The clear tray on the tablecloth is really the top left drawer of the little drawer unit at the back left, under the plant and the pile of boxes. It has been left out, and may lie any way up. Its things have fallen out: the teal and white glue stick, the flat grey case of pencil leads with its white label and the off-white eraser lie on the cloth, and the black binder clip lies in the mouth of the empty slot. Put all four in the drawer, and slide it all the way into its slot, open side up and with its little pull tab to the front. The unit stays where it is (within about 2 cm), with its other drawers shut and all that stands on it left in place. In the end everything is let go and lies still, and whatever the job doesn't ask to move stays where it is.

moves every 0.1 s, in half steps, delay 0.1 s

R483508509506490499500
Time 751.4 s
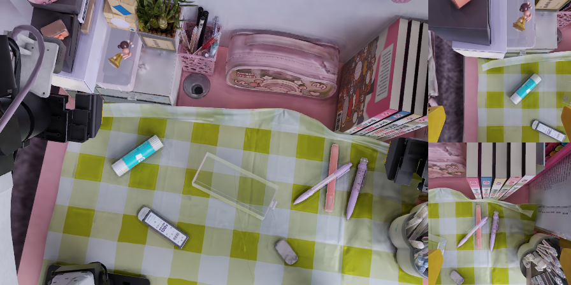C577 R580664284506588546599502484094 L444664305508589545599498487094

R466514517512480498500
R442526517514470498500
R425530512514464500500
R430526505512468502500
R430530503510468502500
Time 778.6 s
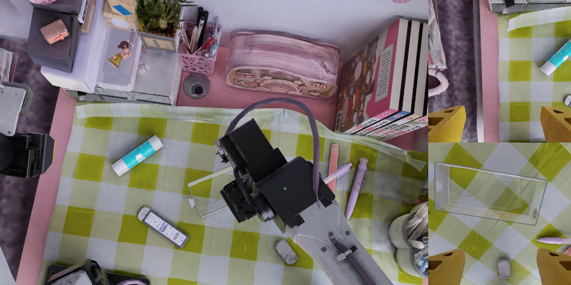C577 R517701277490599514584501555057 L426683293506595531599499486060

R444528489498492498500
R427534487498486498500
R425534485495486497500
R425532485495486497500
R420526490500486498500
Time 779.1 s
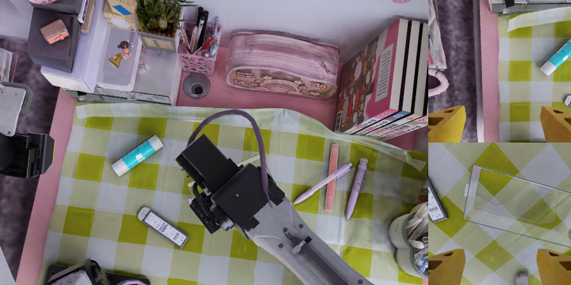C577 R504709273491599509577501564057 L426683293506595531599499486060

R412518495502484502500
R412516495502484502500
R415516497500484502500
R417518497500486502500
R420516496500486502500
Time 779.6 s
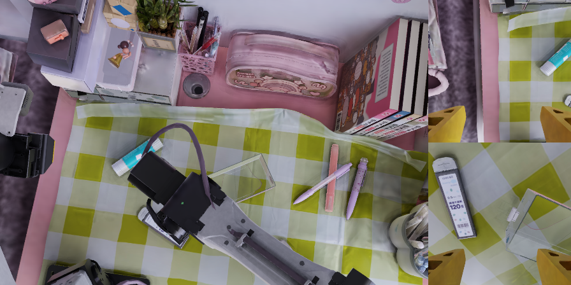C577 R489716269492600506567501574057 L426683293506595531599499486060

R429512497500488502500
R437508498501490504500
R452502501501494504500
R458502503501496504500
R460500504501496504500
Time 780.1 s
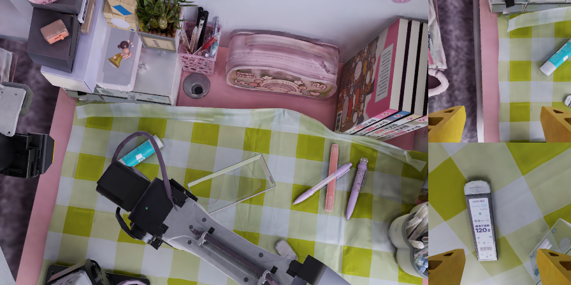C577 R478720267493600504561501579057 L426683293506595531599499486060

R464500502
R466500501501496504500
R466500503
R466500503501496504500
R466500503
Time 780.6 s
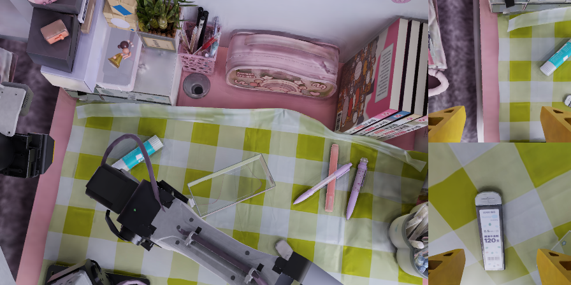C577 R474722267493600504559501581057 L426683293506595531599499486060

R470498503500496502500
R476496504
R483494505
R486494504
R486494504
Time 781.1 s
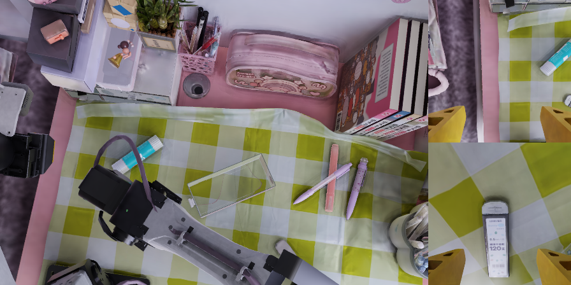C577 R472722267493600504558501582057 L426683293506595531599499486060

R488496502
R492496501
R496498501
hold
hold
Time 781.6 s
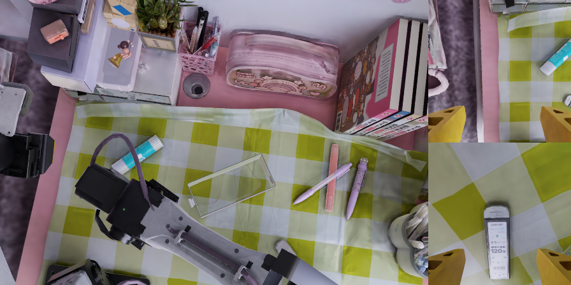C577 R470722267492600505557501582057 L426683293506595531599499486060

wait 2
R495500497498516500500
R491500495496530501500
R485500494496544503500
R481500495496552503500
R479500495494556503500
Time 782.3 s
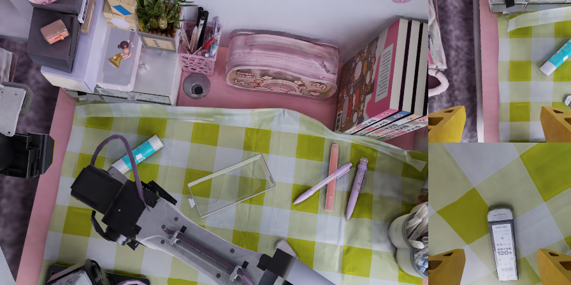C577 R469722267492600504566502575057 L426683293506595531599499486060

R479500495494558501500
R479502495494558501500
R477502495496558503500
R477502495496558503500
R479500495496558501500
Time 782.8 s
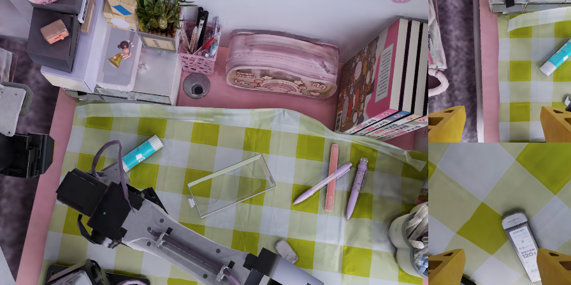C577 R464722265493600504586504550057 L426683293506595531599499486060

R479500495494558501500
R477502495494558503500
R477502495494558503500
R479502493494558503500
R477502494496558501500
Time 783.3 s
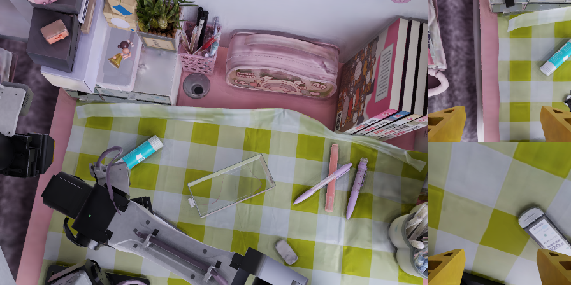C577 R459722264494600503598505520057 L426683293506595531599499486060

R477502494496558501500
R477502495496558501500
R479502495494558503500
R479502495494558503500
R479502495494556501500
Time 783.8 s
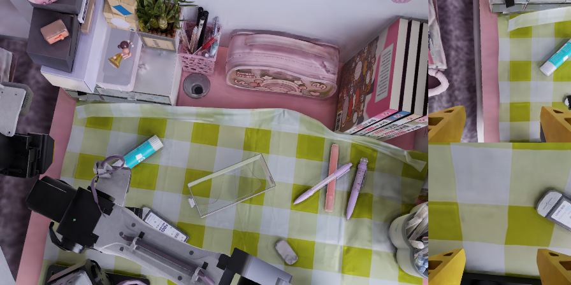C577 R453722263494600503599507488057 L426683293506595531599499486060

R485504496496542501500
R487504496496538501500
R487504496496536501500
R485502496498534500500
R485504496498528502500
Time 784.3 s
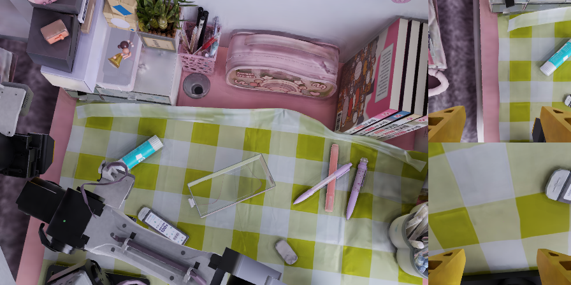C577 R449722262494600503593507465057 L426683293506595531599499486060

R486504498498522502500
R488504500498518500500
R494504501500512500500
R498504498500508500500
R502504498500506498500
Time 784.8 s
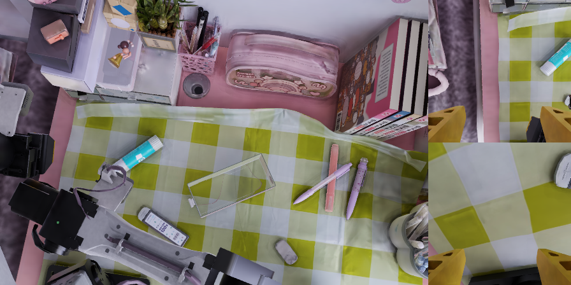C577 R447722262493600503589508456057 L426683293506595531599499486060

R504504499
R502504500
R502504500
R502504500
R502504500
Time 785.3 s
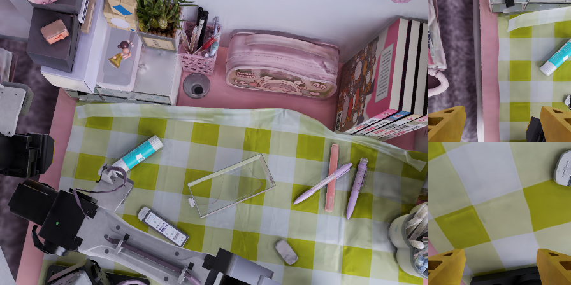C577 R447722262493600503588508454057 L426683293506595531599499486060

R502504502
hold
hold
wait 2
R505498503502484502500
R507498505504470501500
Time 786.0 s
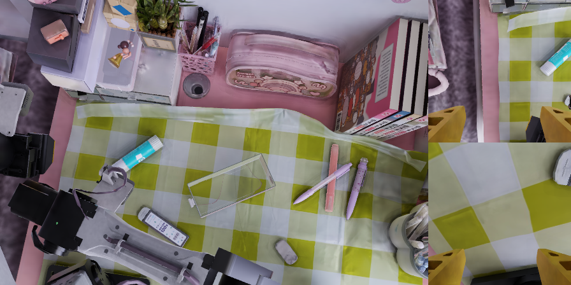C577 R447722262493600502588507454057 L426683293506595531599499486060

R517500505506456499500
R523496506508448499500
R528486508508444501500
R528472510509444505500
R527462516511444506500
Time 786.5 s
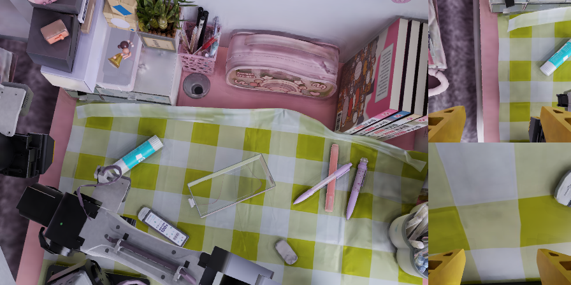C577 R450727261497600501597504478057 L426683293506595531599499486060

R529460518511446506500
R531466517511446504500
R533470517511446504500
R531472517511446504500
R531472517511446504500
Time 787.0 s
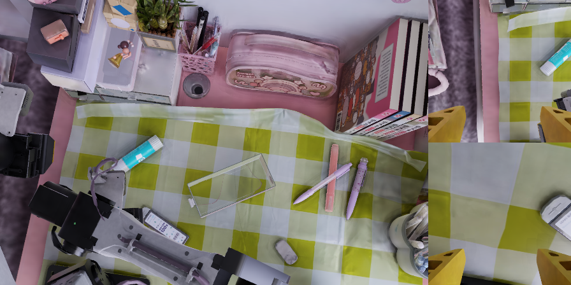C577 R455726261495600502599505510057 L426683293506595531599499486060

R531472517511444504500
R533472517509444505500
R533472517509446505500
R531472515509446505500
R530472513509446505500
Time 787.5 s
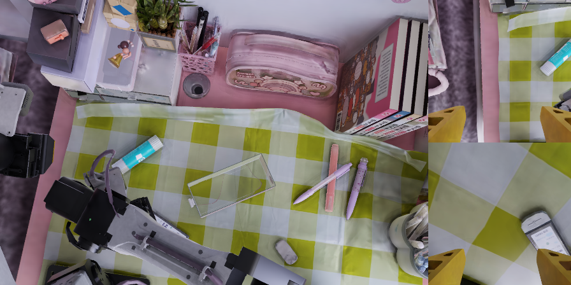C577 R460725263495600502591504541057 L426683293506595531599499486060

R528474514509444505500
R530474513509444505500
R530474513509446505500
R522474511509460505500
R520474511507464505500
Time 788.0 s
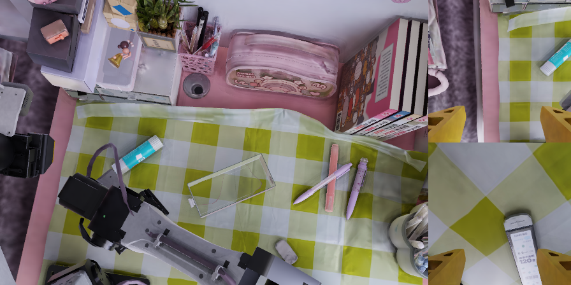C577 R465725264495600502574502568057 L426683293506595531599499486060

R520476511507466505500
R524478510507468505500
R524478510507474505500
R526476510505480505500
R520476509505486505500
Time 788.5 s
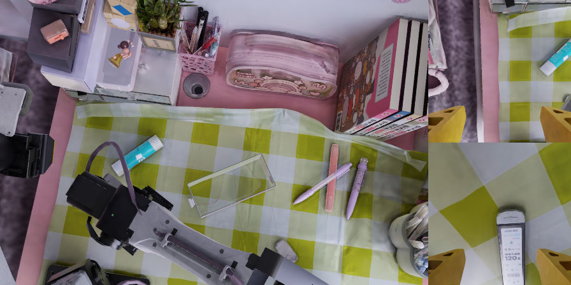C577 R468725264495600502560501580057 L426683293506595531599499486060

R514478510505492507500
R509478507505494507500
R509480507503498506500
R507478507503498506500
R507478507503498506500
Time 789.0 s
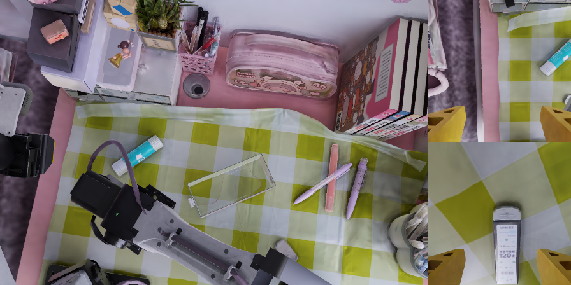C577 R469724265494600503556501583057 L426683293506595531599499486060

R507482505503500506500
R505488503
hold
hold
hold
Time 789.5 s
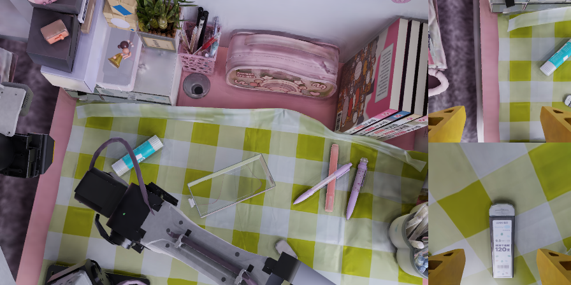C577 R470722266491600504556501583057 L426683293506595531599499486060

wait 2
R498520502497500496500
R497538505495498493500
R495556505492498487500
R494572503489498483500
R492570503492500485500
R490556504494500489500
R487534506497500494500
